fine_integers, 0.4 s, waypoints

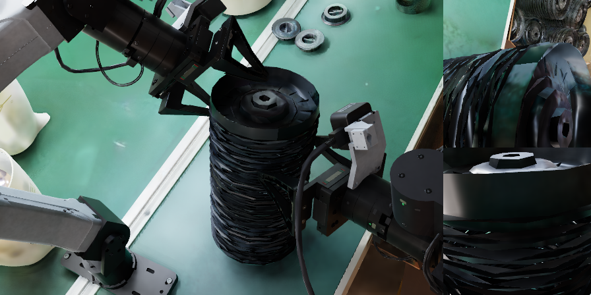R 179 149 198, 25 96 -11, 90 -27 -33, 98. L 217 247 253, 24 -63 -74, 21 -71 67, 98. Camera -114 -41 706, 43 45 -78, 48 -85 -22
17923,14947,19841,-15962,-8423,-10966,9820,21654,24695,25272,23845,3684,1908,9820

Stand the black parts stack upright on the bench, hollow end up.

13062,15407,19641,-15094,-10447,-13018,9820,15073,22108,26272,22486,760,1803,9794
